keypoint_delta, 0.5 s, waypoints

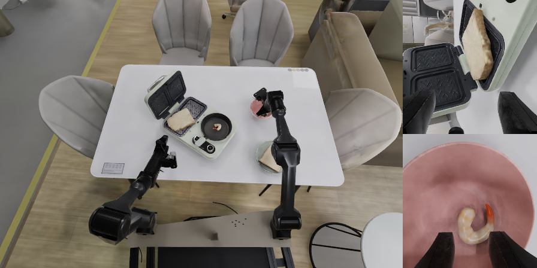R 332 978 663, 8 94 33, 82 -25 52, 29. L -182 882 426, 23 35 91, -8 94 -34, 54. Camera 1035, -2 88 47, 100 2 0

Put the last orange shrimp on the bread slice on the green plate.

R496506503504499503497501498 L500500500500504498501496501
